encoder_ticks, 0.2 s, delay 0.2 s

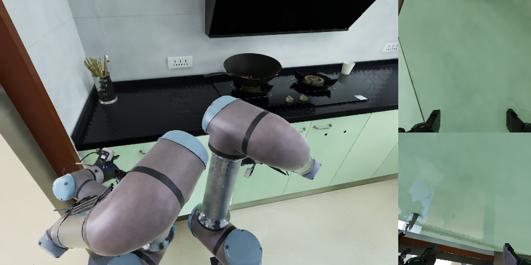R joints 33 -80 123 -84 -35 -256, 461 -244 -167, 44 82 -38, 16 -49 -86, 88. L joints -35 -74 -148 -40 30 115, 467 209 -111, 74 -45 -50, 67 57 49, 87. Camera -252 13 583, 77 -16 -61, -20 -98 0
2422,1137,3451,1091,1649,-868,88,1644,1202,370,1597,2393,3358,87

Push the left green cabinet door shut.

2422,1137,3451,1091,1649,-868,87,1657,1221,374,1546,2384,3387,88
